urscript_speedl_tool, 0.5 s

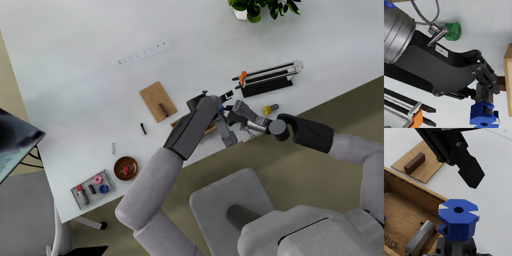R 128 1006 293, -74 53 41, 48 -2 88, 25. L 122 903 321, 34 82 45, -83 49 -27, 47. Camera 1120, 0 98 22, 100 0 0

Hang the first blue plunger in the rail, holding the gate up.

speedl(in_tool([-0.036, 0.082, -0.008, -0.65, 0.09, 0.26]), a=5) # right
rq_move(213) # right
speedl(in_tool([-0.012, -0.014, 0.013, 0.06, -0.02, -0.70]), a=5) # left
rq_move(87) # left
